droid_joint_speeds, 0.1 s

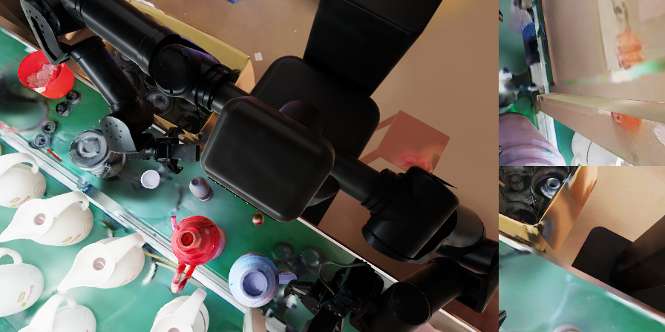R joints 121 -86 -60 -141 18 22 61, 60 -323 157, -40 5 -91, 82 47 -34, 107. L joints 29 43 18 -153 118 67 79, 255 234 307, 55 -6 -83, -15 -99 -3, 107. Camera 192 37 1076, -22 -15 -96, -56 83 0

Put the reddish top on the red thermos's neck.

[0.36, -0.79, 0.15, 0.19, 0.34, -0.34, 0.21, 0.00, 0.00, 0.00, 0.00, 0.00, 0.00, 0.00, 0.00, 0.00]
